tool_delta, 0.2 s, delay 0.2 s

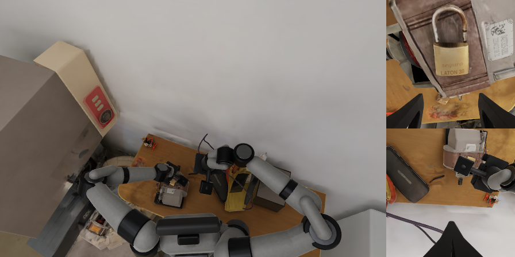R 19 882 340, -24 97 9, -96 -25 11, 0. L -159 1192 421, -11 99 5, -49 -1 -87, 51. Camera 1366, -2 85 52, 100 2 0

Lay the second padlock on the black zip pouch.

R500500500500500500500 L444496493501506509501
